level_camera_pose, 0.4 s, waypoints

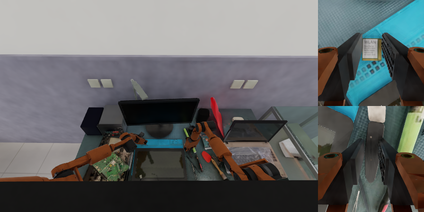R 214 983 392, -1 100 1, 92 0 40, 17. L -114 980 470, 24 90 36, 83 0 -56, 24. Base. Camera 1009, 0 77 64, 100 0 0
R553746348499600501592500540017 L471745368524590536583500444024 B500500500

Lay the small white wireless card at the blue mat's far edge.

R552738348499600501592500540014 L472740368524590536583500444021 B500500499
